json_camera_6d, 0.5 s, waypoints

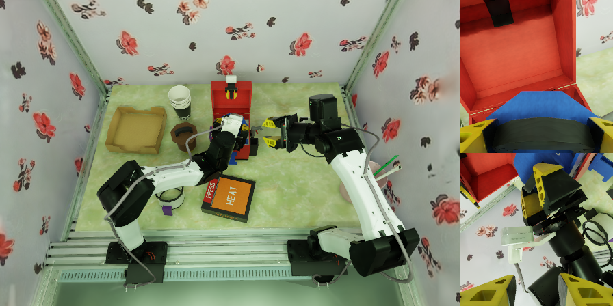R 108 -64 796, -76 -10 64, 10 96 27, 31. L 12 -102 946, 24 -72 65, 96 29 -4, 66. Camera 985, -1 -49 -87
{"right": {"position": [0.108, -0.064, 0.796], "rotation": [0.643, -0.267, 0.718, 0.096, 0.958, 0.270], "gripper": 0.031}, "left": {"position": [0.012, -0.102, 0.946], "rotation": [0.161, -0.634, -0.756, 0.957, 0.288, -0.038], "gripper": 0.066}}

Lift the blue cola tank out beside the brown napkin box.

{"right": {"position": [0.108, -0.064, 0.796], "rotation": [0.642, -0.268, 0.719, 0.097, 0.958, 0.270], "gripper": 0.030}, "left": {"position": [0.008, -0.137, 0.868], "rotation": [-0.025, -0.440, -0.897, 0.971, 0.202, -0.126], "gripper": 0.025}}
